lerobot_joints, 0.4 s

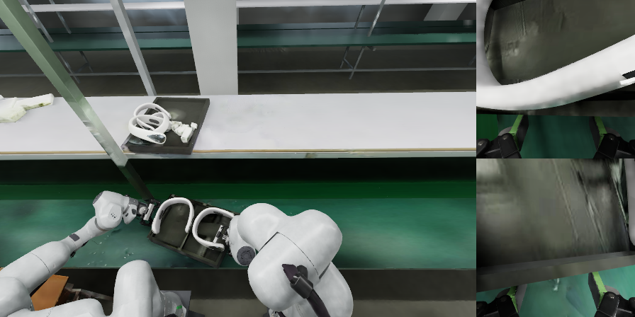R joints -96 -8 135 -153 -142 172 114, 305 -25 39, 47 16 -87, 83 -40 38, 79. L joints 110 70 -71 -133 45 129 115, 435 408 33, 10 -59 -80, -93 23 -29, 78. Camera -46 -66 1078, 66 2 -75, 1 -100 -2
{"right_j1.pos": -96.5, "right_j2.pos": -8.3, "right_j3.pos": 135.4, "right_j4.pos": -153.1, "right_j5.pos": -141.8, "right_j6.pos": 171.7, "right_j7.pos": 114.2, "right_grip.pos": 90, "left_j1.pos": 109.9, "left_j2.pos": 69.7, "left_j3.pos": -70.6, "left_j4.pos": -133.0, "left_j5.pos": 45.3, "left_j6.pos": 129.2, "left_j7.pos": 114.8, "left_grip.pos": 89}

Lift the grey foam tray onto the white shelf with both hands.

{"right_j1.pos": -96.9, "right_j2.pos": -8.2, "right_j3.pos": 137.7, "right_j4.pos": -150.1, "right_j5.pos": -143.1, "right_j6.pos": 170.0, "right_j7.pos": 115.9, "right_grip.pos": 89, "left_j1.pos": 110.5, "left_j2.pos": 71.1, "left_j3.pos": -71.3, "left_j4.pos": -135.0, "left_j5.pos": 42.8, "left_j6.pos": 128.6, "left_j7.pos": 115.1, "left_grip.pos": 90}
